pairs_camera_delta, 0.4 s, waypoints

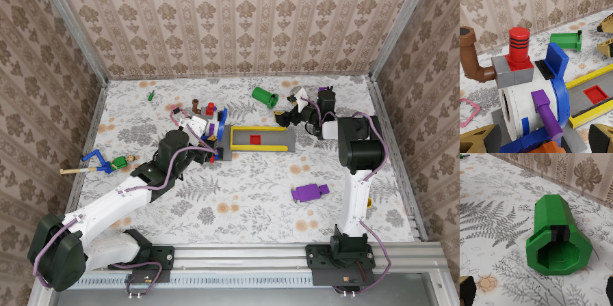R 203 -178 1109, -71 -38 59, 65 -66 36, 87. L -82 -57 879, 39 -55 74, 90 40 -17, 59. Camera 948, -3 -49 -87

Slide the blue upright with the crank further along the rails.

R: position x=+2 y=-3 z=+8 rotation rx=+0.2 ry=+1.3 rz=-0.1 grip=+1 | L: position x=-1 y=+26 z=+30 rotation rx=+5.3 ry=-4.7 rz=-14.4 grip=+1
